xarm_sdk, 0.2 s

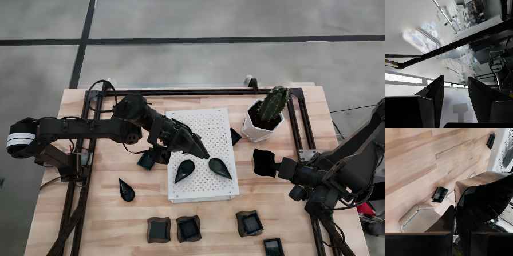R -18 -255 171, 43 64 -63, 2 69 72, 1. L -47 -6 422, -63 -73 27, 14 -44 -88, 24. Camera -191 22 914, 39 -1 -92, -2 -100 0
right.set_servo_cartesian([-17.9, -255.2, 170.5, 131.2, 16.6, 160.2])
right.set_gripper_position(14)
left.set_servo_cartesian([-47.5, -5.8, 421.5, -73.2, 22.4, 146.1])
left.set_gripper_position(259)

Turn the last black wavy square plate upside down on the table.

right.set_servo_cartesian([-27.9, -240.6, 173.3, 131.8, 3.5, 153.7])
right.set_gripper_position(0)
left.set_servo_cartesian([-47.4, -5.8, 421.5, -73.2, 22.5, 146.1])
left.set_gripper_position(256)
